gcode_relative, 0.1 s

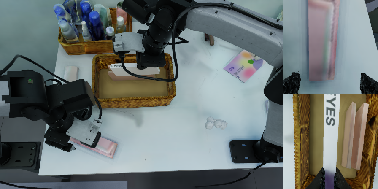R 222 -19 162, -2 27 -96, 100 7 0, 12. L 40 163 79, -13 -17 -98, -93 36 7, 71. Camera -120 5 716, 41 -4 -91, -2 -100 3

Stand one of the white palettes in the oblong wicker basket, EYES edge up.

T1 G91 G1 X9.3 Y6.4 Z-1.4 A0.2 B0.0 C-0.7 S6.0
T2 G91 G1 X0.3 Y-0.2 Z0.3 A0.0 B0.0 C0.0 S72.4
